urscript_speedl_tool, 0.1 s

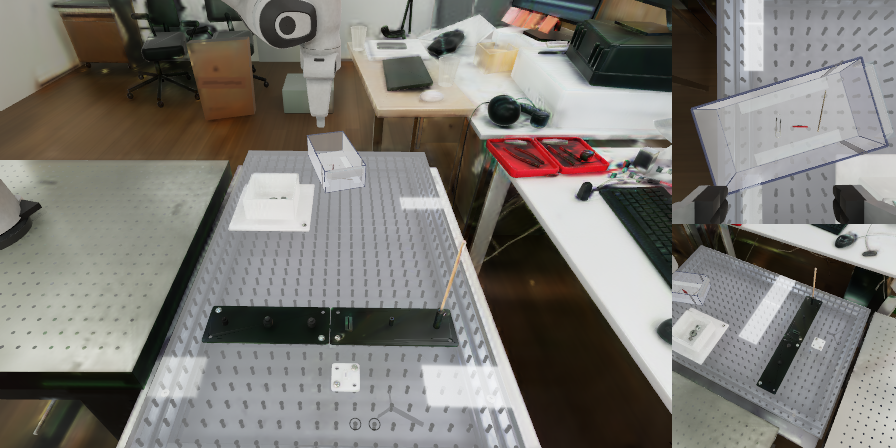R -34 361 850, -1 100 -1, -2 -1 -100, 60. Camera 504, 0 63 77, 100 0 0

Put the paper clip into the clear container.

speedl(in_tool([0.000, 0.000, 0.000, 0.00, 0.00, 0.00]), a=5)
rq_move(59)
